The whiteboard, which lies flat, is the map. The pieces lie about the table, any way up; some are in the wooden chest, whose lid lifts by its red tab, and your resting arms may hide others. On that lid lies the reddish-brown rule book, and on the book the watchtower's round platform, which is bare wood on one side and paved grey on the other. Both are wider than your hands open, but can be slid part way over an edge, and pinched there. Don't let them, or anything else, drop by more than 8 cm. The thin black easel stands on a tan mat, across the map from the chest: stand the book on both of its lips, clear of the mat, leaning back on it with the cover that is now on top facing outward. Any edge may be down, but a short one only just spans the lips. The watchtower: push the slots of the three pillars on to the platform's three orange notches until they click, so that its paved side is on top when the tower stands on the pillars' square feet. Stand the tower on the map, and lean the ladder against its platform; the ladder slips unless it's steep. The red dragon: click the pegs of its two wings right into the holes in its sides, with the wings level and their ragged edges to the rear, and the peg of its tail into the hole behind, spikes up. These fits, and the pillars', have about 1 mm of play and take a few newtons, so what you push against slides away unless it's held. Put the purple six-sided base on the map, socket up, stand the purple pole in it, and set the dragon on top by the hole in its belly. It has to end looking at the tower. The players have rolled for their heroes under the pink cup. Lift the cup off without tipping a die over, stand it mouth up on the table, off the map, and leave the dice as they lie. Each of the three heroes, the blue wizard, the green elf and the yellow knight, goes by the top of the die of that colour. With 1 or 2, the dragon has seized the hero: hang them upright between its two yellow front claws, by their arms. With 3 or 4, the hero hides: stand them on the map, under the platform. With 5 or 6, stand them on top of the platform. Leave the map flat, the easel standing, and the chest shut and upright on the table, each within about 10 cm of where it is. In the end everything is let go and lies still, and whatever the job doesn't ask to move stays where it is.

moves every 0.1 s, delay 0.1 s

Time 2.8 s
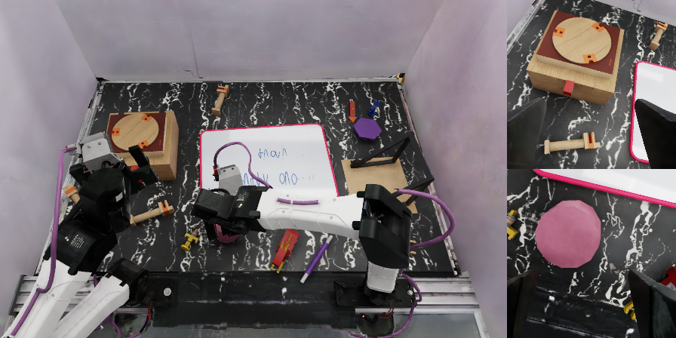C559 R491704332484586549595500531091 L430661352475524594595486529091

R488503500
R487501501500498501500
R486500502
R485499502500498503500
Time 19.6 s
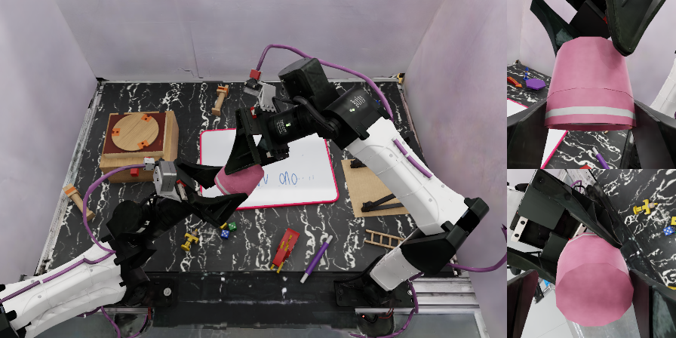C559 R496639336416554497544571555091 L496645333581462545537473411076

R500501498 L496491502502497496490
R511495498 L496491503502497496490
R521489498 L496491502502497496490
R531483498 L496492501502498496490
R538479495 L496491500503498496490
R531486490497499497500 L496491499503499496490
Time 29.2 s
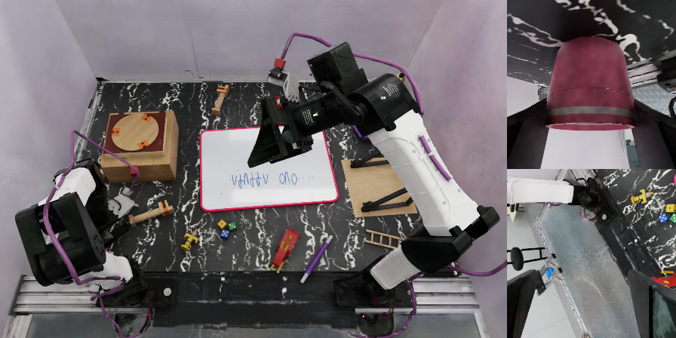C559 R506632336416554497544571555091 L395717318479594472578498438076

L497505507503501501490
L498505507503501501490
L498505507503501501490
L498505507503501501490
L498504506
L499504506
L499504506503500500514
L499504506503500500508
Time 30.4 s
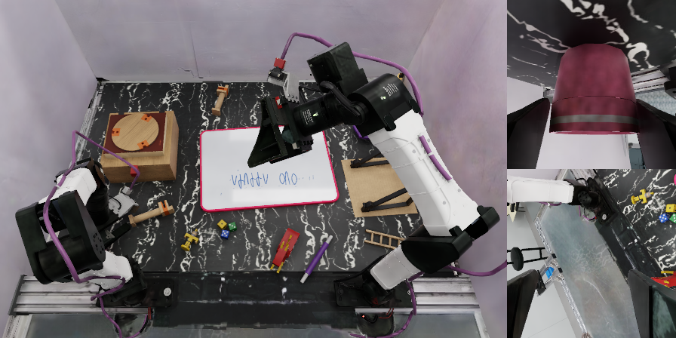C559 R506632336416554497544571555091 L393718320477594474578502437084

hold
L501499499500500499507
L501499499500500499507
L501499499500500499506
hold
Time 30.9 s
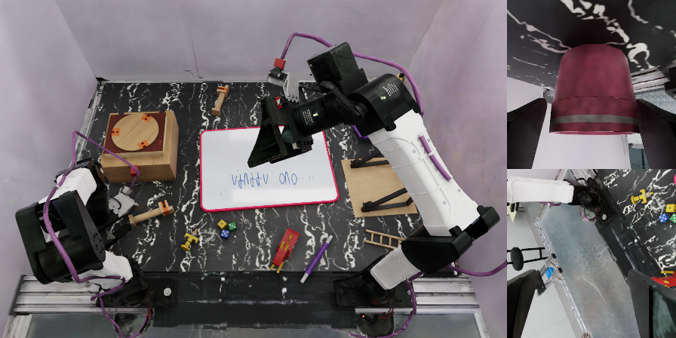C559 R506632336416554497544571555091 L394718320477594474578502437090

hold
hold
L503487502
L505475505
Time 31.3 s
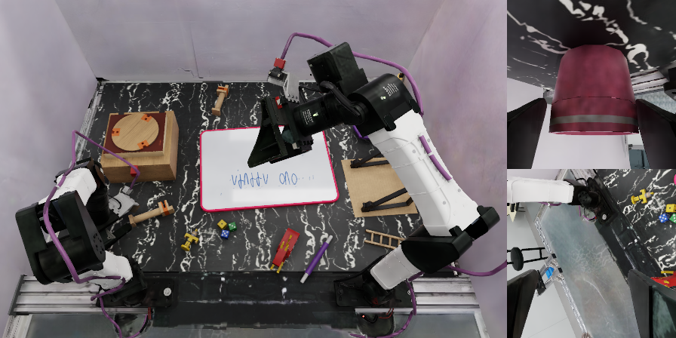C559 R506632336416554497544571555091 L394718320478594474578501437090

L507465509
L508460512
L508465517503495499500
L508471521507491498500
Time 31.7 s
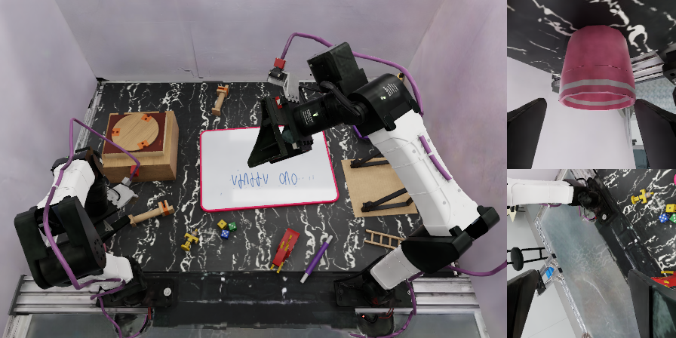C559 R506632336416554497544571555091 L395709324477595477576503435090

L506478531512487496500
L505484539515484495500
L504492530511487495500
L503495534512486494490
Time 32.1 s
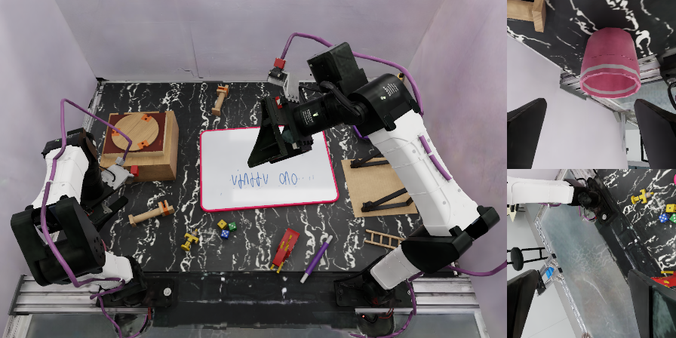C559 R506632336416554497544571555091 L395701333481597487582508443090

L503495538515485494490
L501495534513487496492
L500493539516485496476
L499493542517484495476
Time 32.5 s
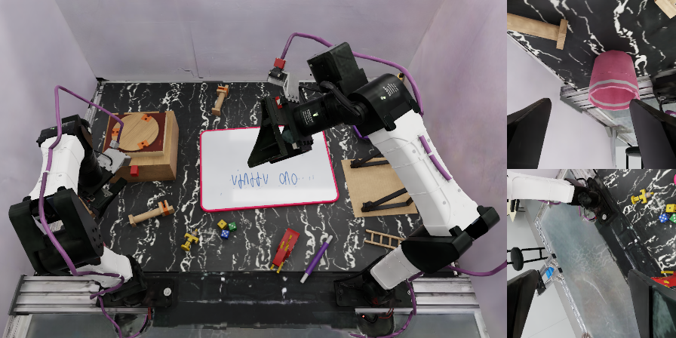C559 R506632336416554497544571555091 L397699341486599495587509451078

L498494538515486496483
L497494544518485496475
L497493547519484496476
L497494541516486496483
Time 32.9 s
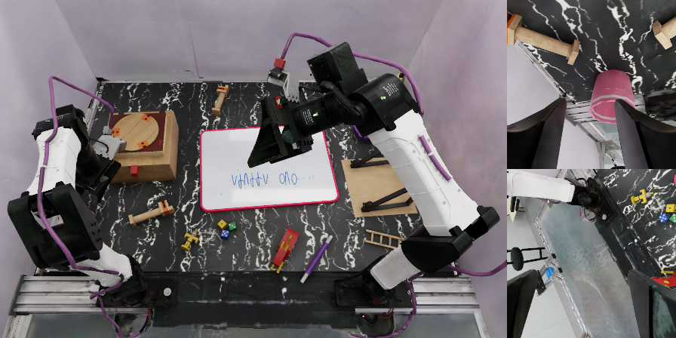C559 R506632336416554497544571555091 L397698350490599505592511462043

L495492548519485496475
L496492551520483495476
L495493544518486496483
L495491550520485496489
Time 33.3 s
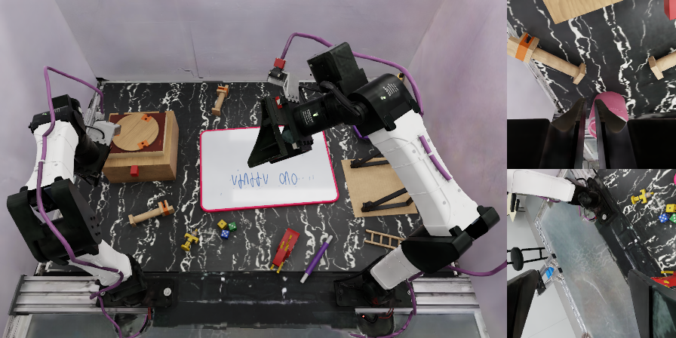C559 R506632336416554497544571555091 L397695361493598519596512476010

L495489553521484496490
L494490547518486496495
L494488552521485496500
L495488555522484495500
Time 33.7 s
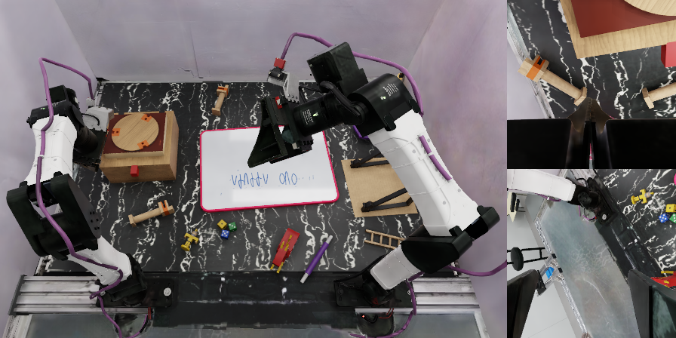C559 R506632336416554497544571555091 L397694369493595530599511488000

L496489548520487496500
L495486555522486496500
L495485555522486496500
L495485551520487497500
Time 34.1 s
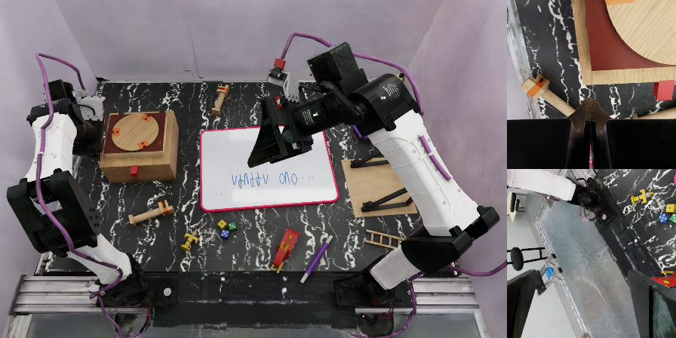C559 R506632336416554497544571555091 L396693377492591540600509500000

L496485551520488497500
L498485548519489497500
L497485547519490498500
L497485544518491498500
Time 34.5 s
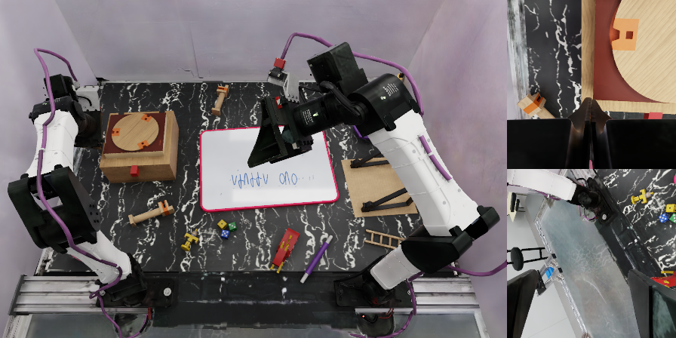C559 R506632336416554497544571555091 L396691386489586549599505512000

L496486540516493498500
L496489535514494499500
L497493532513495499500
L497496529512496500500
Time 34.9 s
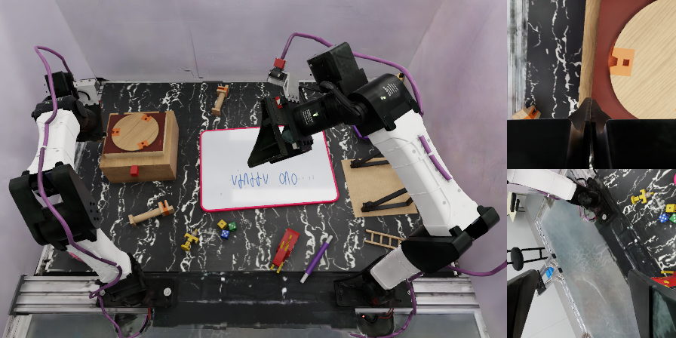C559 R506632336416554497544571555091 L396691391488583554598503517000

L498498528511497500500
L498503525510497500500
L499505521508497499500
L499505518507498499500
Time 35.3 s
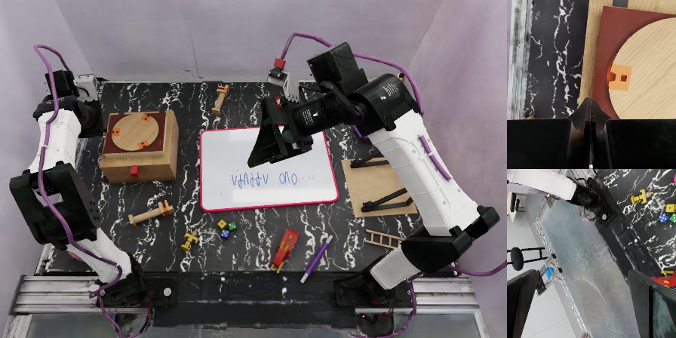C559 R506632336416554497544571555091 L395690394486580558598502519000

L499501517506498499500
L499500517506498500500
L499500516506499500500
L499500516506499500500
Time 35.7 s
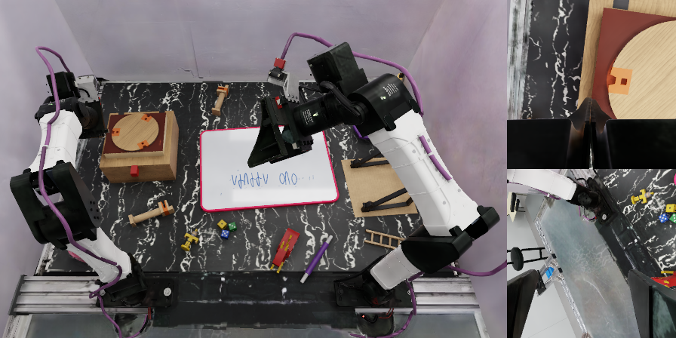C559 R506632336416554497544571555091 L395691395486580559598502520000

L499500514505499500500
L499499510504499500500
L500499507
L500498503
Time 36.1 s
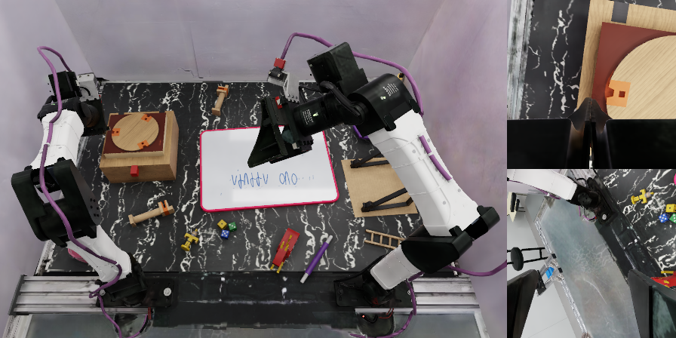C559 R506632336416554497544571555091 L395691398486577562598501521000

hold
hold
hold
hold
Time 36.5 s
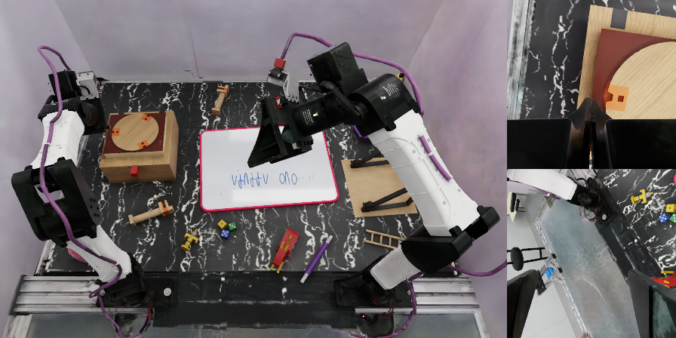C559 R506632336416554497544571555091 L395691399485576563598501522000

hold
L501504499
L501507499
L501508499
L501506501
L500504503
L500503503
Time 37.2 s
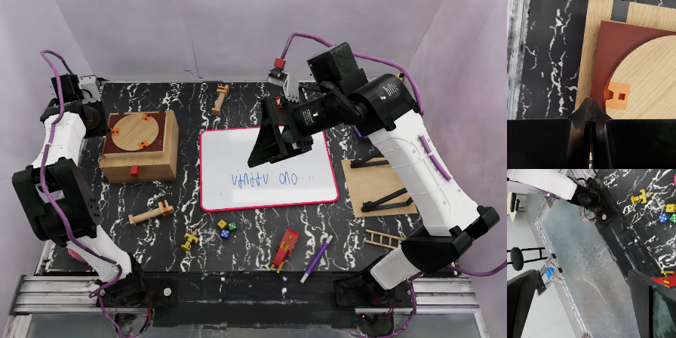C559 R506632336416554497544571555091 L395694398486577562598501522000

L500502503
L499502502
L506501504
L513500505
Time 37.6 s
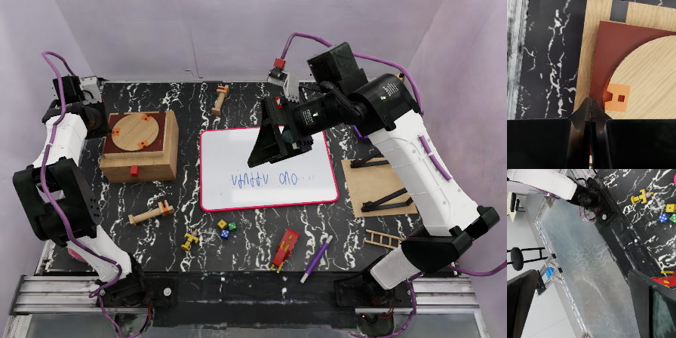C559 R506632336416554497544571555091 L396694398486577562598501521000

L519500506
L519499506
L517499505
L515498504501497501500
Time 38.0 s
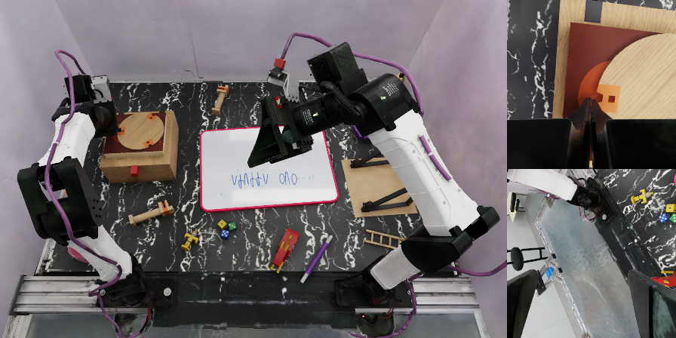C559 R506632336416554497544571555091 L403695400489577562598500519000

L508498503501497502500
L507497502501497502500
L507497501501497502500
L508497501501497501500
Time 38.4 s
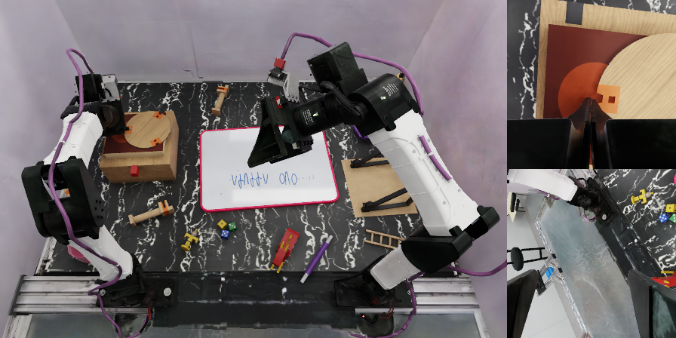C559 R506632336416554497544571555091 L407695401488577563598500519000

L506497501
L505497500
L505497500
L506497500
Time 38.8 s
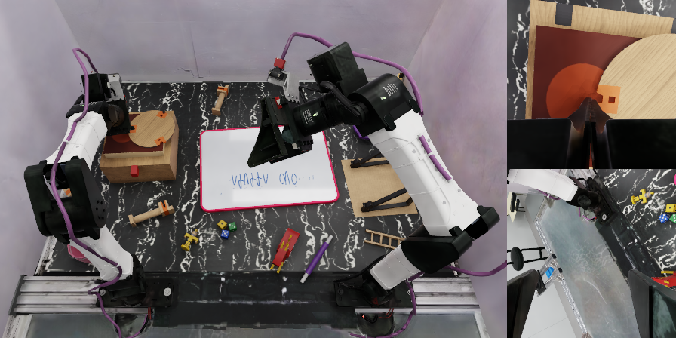C559 R506632336416554497544571555091 L410695402488577563598499519000

L507497500
L505497500
L501497500500497502500
L498497499500497502500
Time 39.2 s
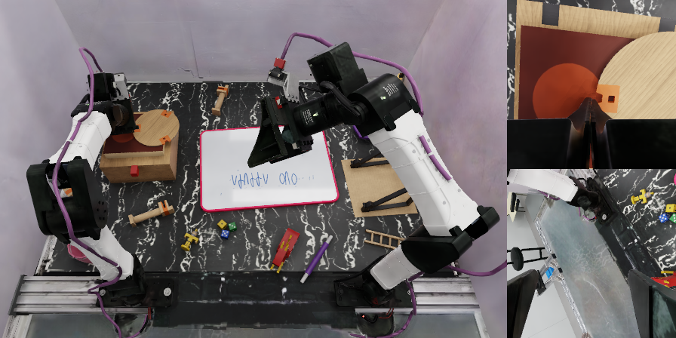C559 R506632336416554497544571555091 L413695403489577563598498519000

L496497499500497502500
L496497499500498502500
L496497499
L496497499
L496497499
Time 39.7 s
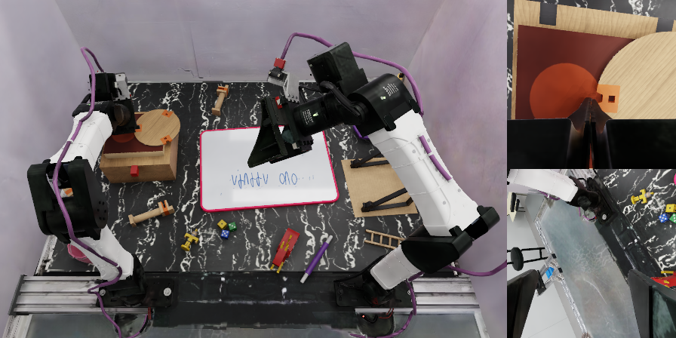C559 R506632336416554497544571555091 L413695403489577563598499519000

L497497499
L498497499
L499497499
L500498499
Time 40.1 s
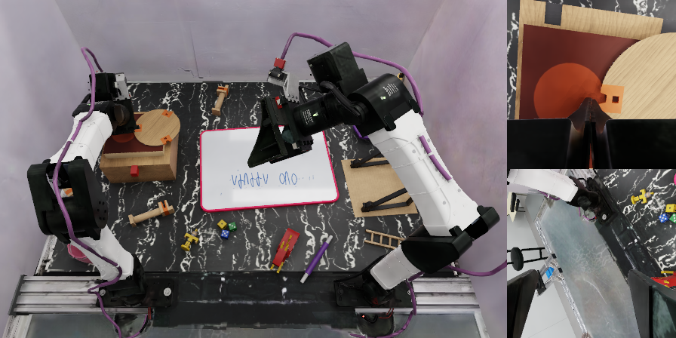C559 R506632336416554497544571555091 L412695403487577563598500521000

L500498499
L500498499
L500498500
L500498500
L500498500
L500498500
L500498500
L500498500
L500498500
L500498500
L500498501
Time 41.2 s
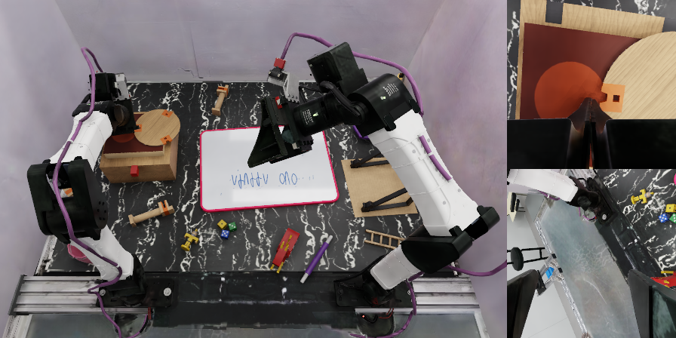C559 R506632336416554497544571555091 L412695402486577563598500521000

L500498501
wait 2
L492490501
L485483500501502500500
L480482504501510500500
L476485506501517501500
L477493508499524501500
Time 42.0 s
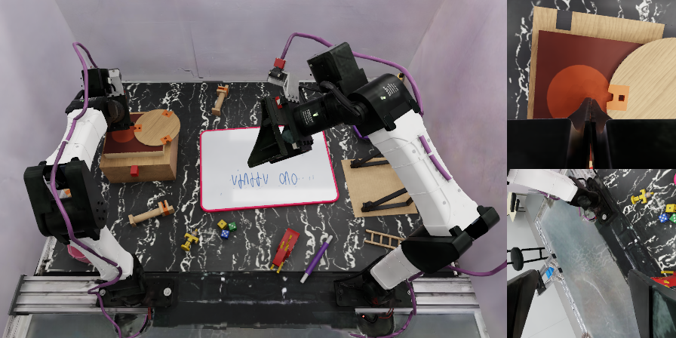C559 R506632336416554497544571555091 L409690403487576564598500519000

L482501510498529501500
L485510512496532501500
L486516510495533500500
L486516509495534500500
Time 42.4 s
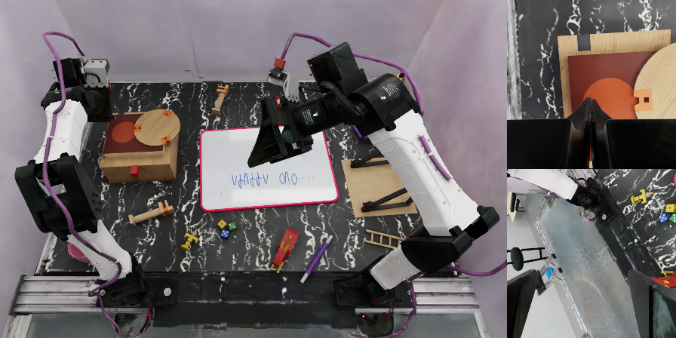C559 R506632336416554497544571555091 L401685406499574567600503499000

L486513508496534499500
L487512508497534499500
L489513506497534498500
L493521503496530497500
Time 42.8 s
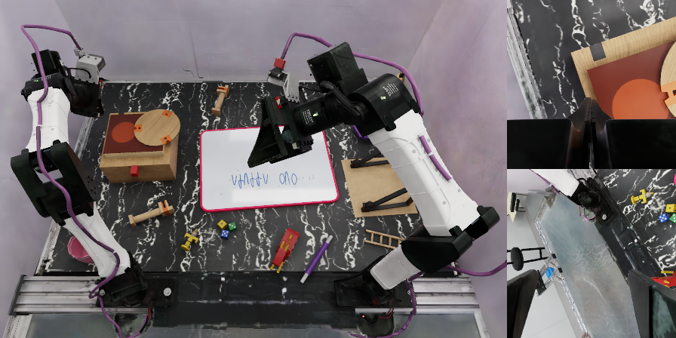C559 R506632336416554497544571555091 L393685411514575565596505473000

L497526500495525496500
L502527496495519496500
L505526496496513495500
L506523496498509496500
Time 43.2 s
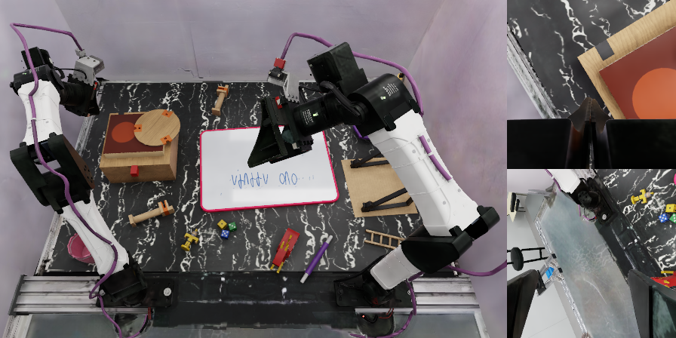C559 R506632336416554497544571555091 L390688412526577559589505455000

L504522498499506496500
L503525498498505495500
L502525499498504496500
L501523501500504496500
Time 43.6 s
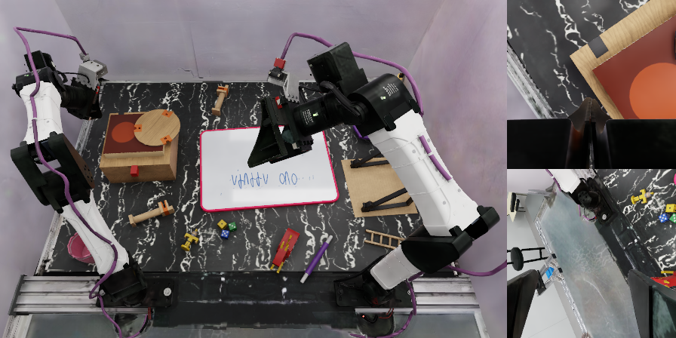C559 R506632336416554497544571555091 L391690412528577557587504451000

L501523501499503496500
L501521500499503496500
L501516501500503496500
L501516501500503496500
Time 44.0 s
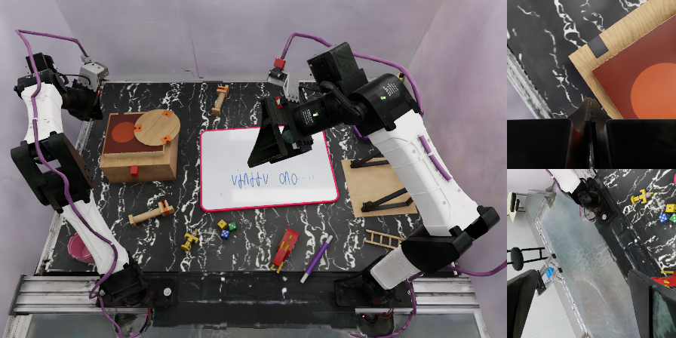C559 R506632336416554497544571555091 L391692412528577557587505451000

L501517500499503496500
L502517500499503495500
L502515500499502496500
L502514500498502497500
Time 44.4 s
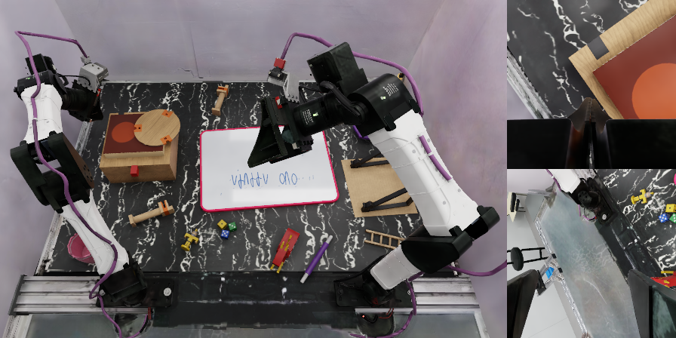C559 R506632336416554497544571555091 L391693412530577557586503450000

L502509500
L501502501
L500498500
L500496500
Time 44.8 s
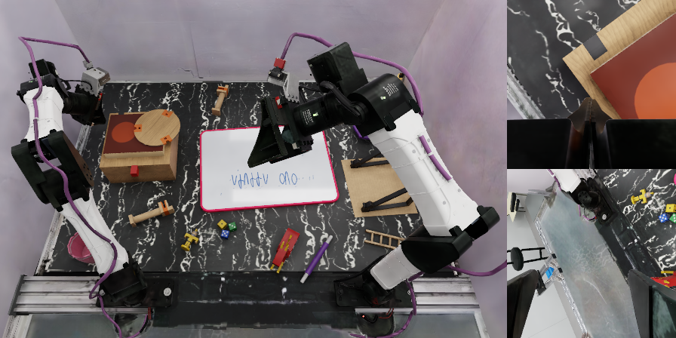C559 R506632336416554497544571555091 L391697412533577555586500448000

L500495500
L500496500
L500496500
L500496500
L500496500
L500496500
L500497499
hold
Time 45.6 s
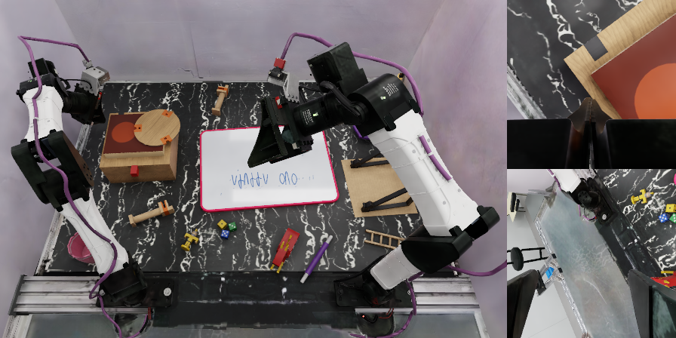C559 R506632336416554497544571555091 L391696412533577555585501448000

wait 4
L500502500
L500505500
L500507500
L500508500
L500509500
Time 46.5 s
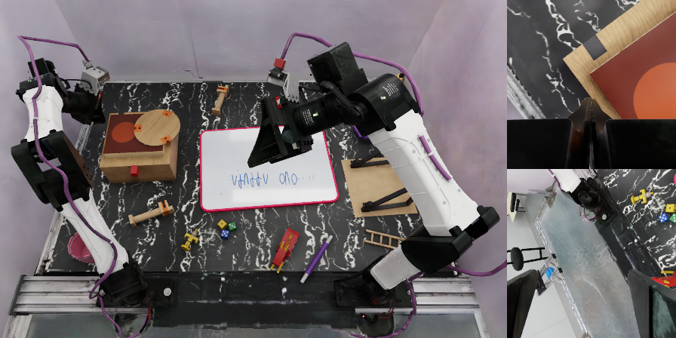C559 R506632336416554497544571555091 L391696412533577555585500448000

L500509501
L500508501
L500507501
L506506503
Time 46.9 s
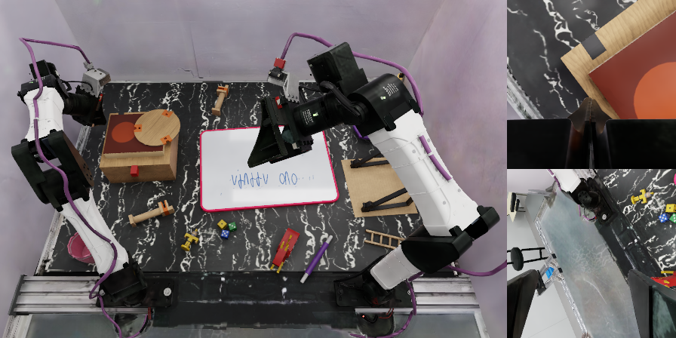C559 R506632336416554497544571555091 L392698411533577554585500448000

L513504505
L518504508
L521501511
L523498513
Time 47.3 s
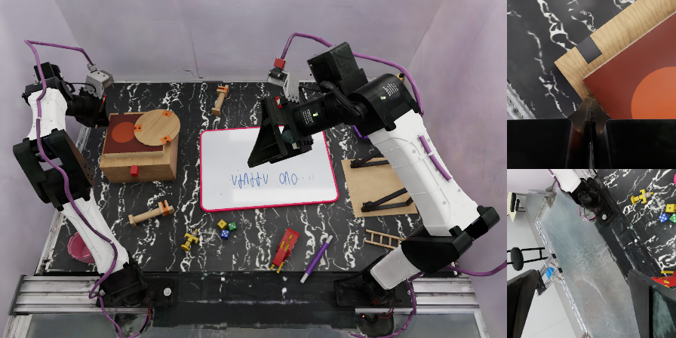C559 R506632336416554497544571555091 L394700413533577554585500448000

L524497512
L527498511501498499500
L530498509
L530499508
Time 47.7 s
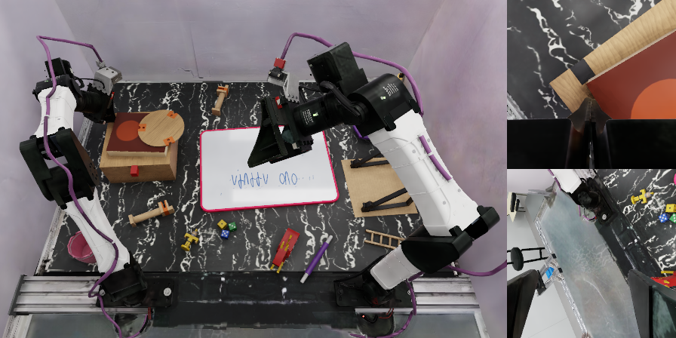C559 R506632336416554497544571555091 L398699416532577555585502448000

L531499507
L531498507
L531498506
L530498506
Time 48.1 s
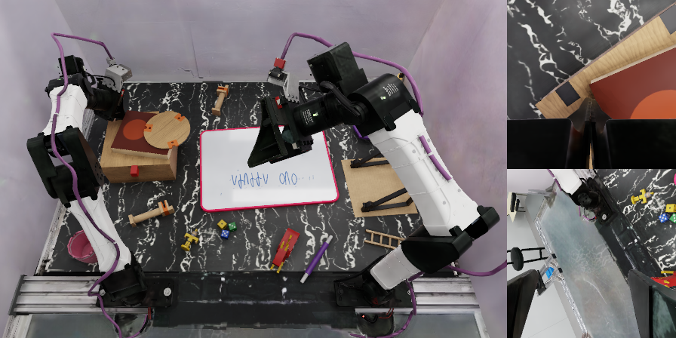C559 R506632336416554497544571555091 L405700419532577555586501448000

L530498505
L529498506
L529498506
L528498505
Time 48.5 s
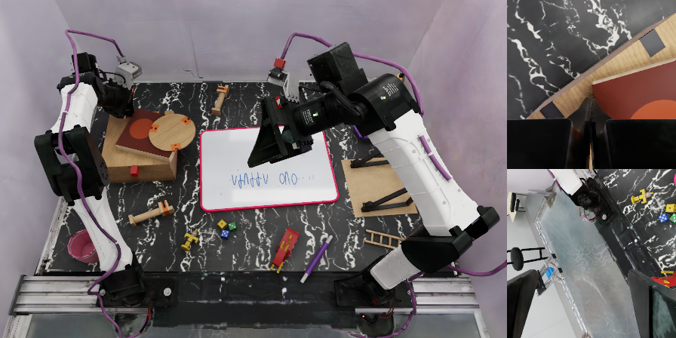C559 R506632336416554497544571555091 L411700421532577555585501448000

L526498505
L522499505
L516499503
L514499503
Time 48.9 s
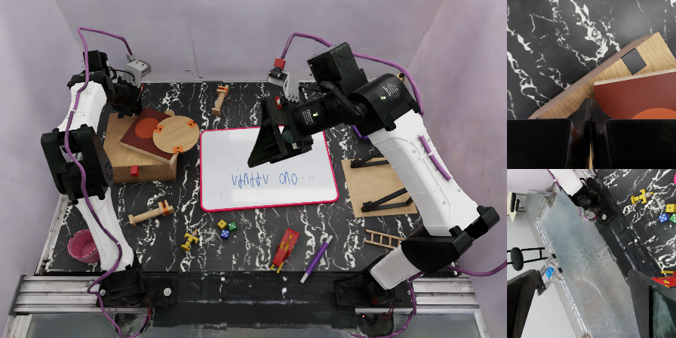C559 R506632336416554497544571555091 L417699423532577555585501448000

L514499503
L517499504
L518499505
L518499505
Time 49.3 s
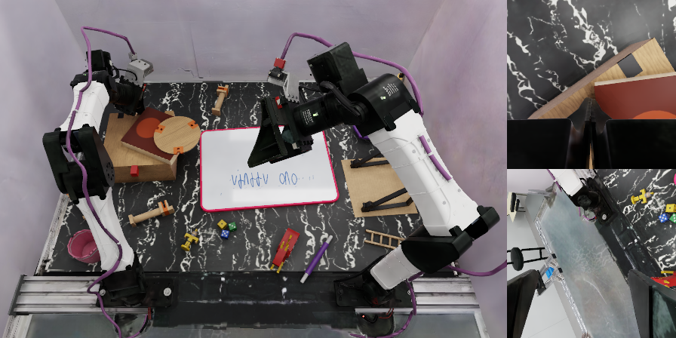C559 R506632336416554497544571555091 L419699423532577555586501449000

L515499504
L512499503
L510499503
L509499503
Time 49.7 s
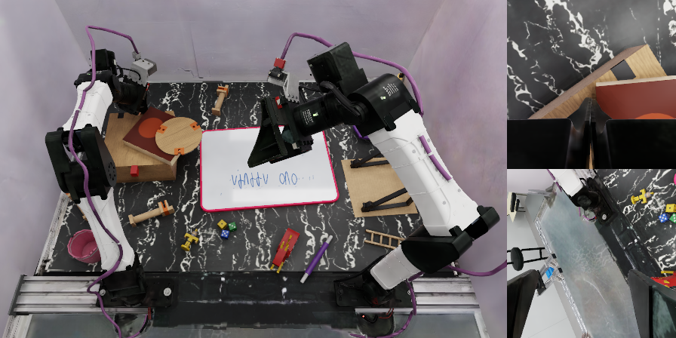C559 R506632336416554497544571555091 L420699424532577555586501449000

L509499503
L509499503
L509500502
L506500502
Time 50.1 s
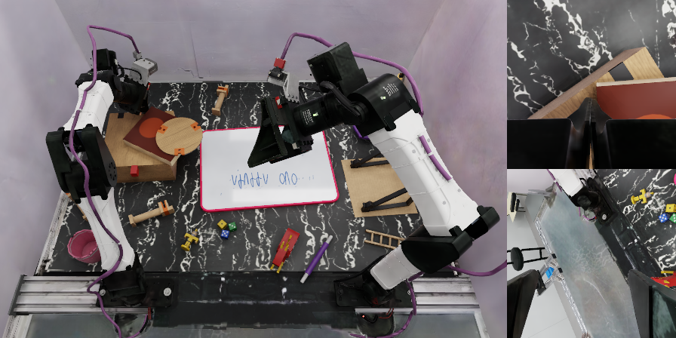C559 R506632336416554497544571555091 L422699424532577555586501449000

L502500501
hold
hold
hold
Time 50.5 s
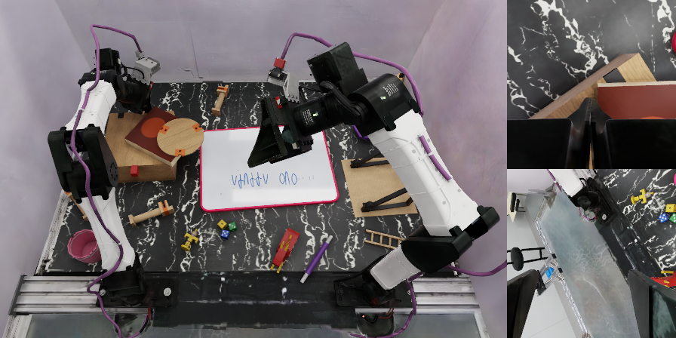C559 R506632336416554497544571555091 L423699424532577556586501449000

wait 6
R494511508498503503500 L497494499
R488521517496506507500 L495488498
R483529524494508510500 L494482497
R479524528496509514500 L494478497
R476515531499509517500 L492477496
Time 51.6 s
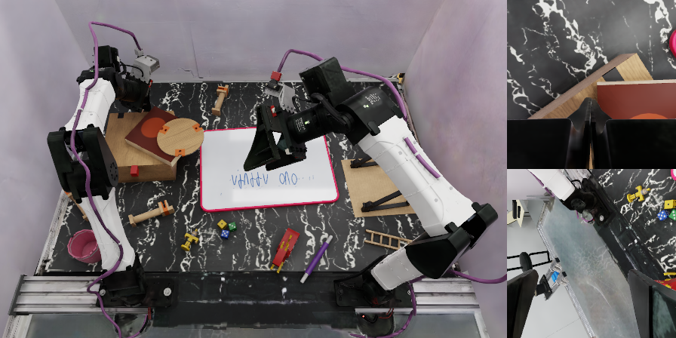C559 R504644340416554497547576545091 L423696424532577556586501449000

R476509530501509519500 L490478494
R476507530501509519500 L491485494
R476508530501509520500 L493492495
R476507530500509519500 L495498495
